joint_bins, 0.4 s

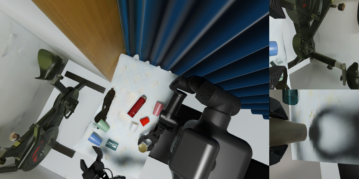R joints -17 -24 93 -92 157 -13 17, 127 180 83, 23 81 -55, -96 27 -1, 64. L joints 11 11 21 -113 -6 40 -41, 475 333 229, 78 -24 -58, -28 -96 2, 108. Camera 304 -66 1315, 5 -10 -99, -91 -42 0

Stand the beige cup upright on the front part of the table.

129 130 128 135 128 133 126 54 128 128 128 128 128 128 128 255
